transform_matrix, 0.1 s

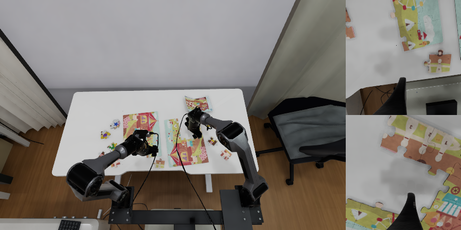R 355 -65 58, 0 0 -100, -88 -47 0, 63. L 203 190 152, 16 -8 -98, -8 -99 7, 73. Camera -142 33 1144, 50 2 -87, -1 -100 -2
right matrix: 0.474 -0.881 0.004 0.355 -0.881 -0.474 -0.002 -0.065 0.004 -0.003 -1.000 0.058; gripper: 0.063
left matrix: 0.984 -0.077 0.159 0.203 -0.065 -0.995 -0.080 0.190 0.164 0.069 -0.984 0.152; gripper: 0.073

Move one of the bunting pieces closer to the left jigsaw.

right matrix: 0.330 -0.944 0.000 0.380 -0.944 -0.330 0.008 -0.093 -0.007 -0.003 -1.000 0.053; gripper: 0.062
left matrix: 0.991 -0.087 0.102 0.203 -0.081 -0.995 -0.061 0.169 0.107 0.052 -0.993 0.123
